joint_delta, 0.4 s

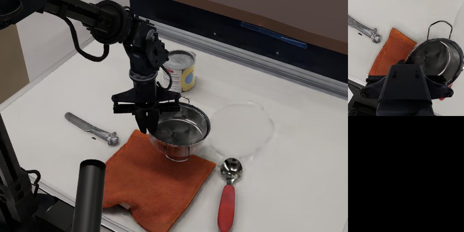R joints 0 -1 39 0 52 -34, 242 -4 73, -1 -3 -100, 53 -84 3, 5. Camera -165 -297 547, 63 38 -67, 52 -85 0

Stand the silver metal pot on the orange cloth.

R530438621489431485495
